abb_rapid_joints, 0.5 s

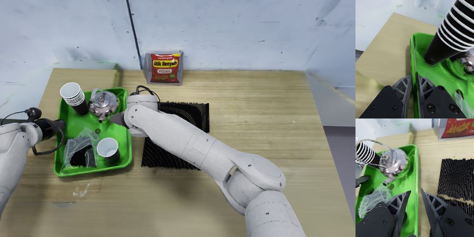R joints -38 -83 21 -74 109 32 -57, 508 139 100, 41 35 -85, 19 -94 -29, 30. L joints 81 -48 -85 -73 -54 43 -3, 526 422 36, 66 -9 -74, 12 -97 23, 10. Camera 98 -47 832, 50 1 -87, 3 -100 0
T_ROB_R: MoveAbsJ [-37.8,-83.5,21.4,-74.3,108.9,32.1,-57.3], vmax, fine, tool0;
T_ROB_R: g_MoveTo 30.1;
T_ROB_L: MoveAbsJ [81.4,-48.2,-85.2,-72.7,-53.7,43.0,-3.1], vmax, fine, tool0;
T_ROB_L: g_MoveTo 10.2;

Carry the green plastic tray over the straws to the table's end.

T_ROB_R: MoveAbsJ [-37.6,-83.8,21.6,-73.3,108.6,32.0,-56.5], vmax, fine, tool0;
T_ROB_R: g_MoveTo 29.9;
T_ROB_L: g_MoveTo 0.0;
